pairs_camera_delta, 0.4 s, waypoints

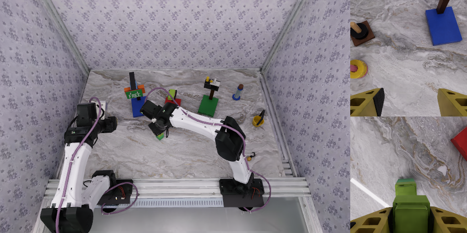R -77 55 945, -17 23 96, 76 -58 28, 31. L -310 22 866, -1 -17 99, 100 -3 1, 53. Camera 957, -1 -50 -86

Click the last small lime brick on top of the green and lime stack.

R: position x=-9 y=+8 z=+9 rotation rx=-1.0 ry=-2.8 rz=+0.1 grip=-11 | L: position x=+0 y=+0 z=+0 rotation rx=-0.1 ry=+0.0 rz=+0.0 grip=+1
